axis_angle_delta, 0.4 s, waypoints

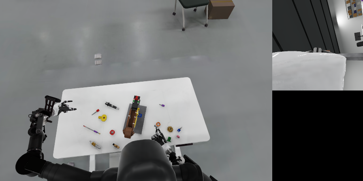R 308 -160 112, 89 -1 46, 44 31 -85, 16, tips -57 135 183, -64 171 194, -55 135 143, -77 133 138, -98 136 136. L 474 414 270, 25 -85 -47, 80 45 -39, 87, tips 32 113 198, 37 214 197, 30 137 150, 52 135 148, 72 138 148. Camera 2 -7 1229, 50 -1 -87, -6 -100 -2

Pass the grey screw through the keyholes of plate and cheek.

right position: 1.2 1.7 3.6; rotation: -0.76 -0.65 0.02 31.7; gripper: 0.0; index: 0.0 0.0 0.0
left position: 0.0 0.0 0.0; rotation: -0.69 -0.65 0.33 0.1
